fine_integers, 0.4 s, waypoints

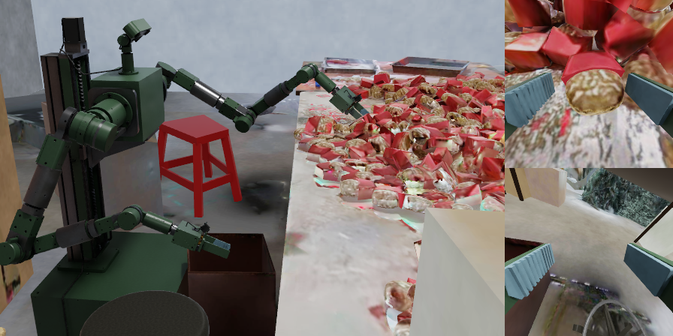R 387 -393 -206, 93 1 -37, 13 -94 30, 86. L 837 233 39, 76 -21 -61, -26 -97 0, 86. Camera 610 -1712 537, -10 93 -34, 99 11 0
38676,-39292,-20579,24267,4214,16446,8600,83740,23347,3851,26966,-3541,13208,8600

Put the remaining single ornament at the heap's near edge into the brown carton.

38677,-39293,-20578,24276,4218,16435,8539,85627,22859,2299,26993,-3635,13194,8558
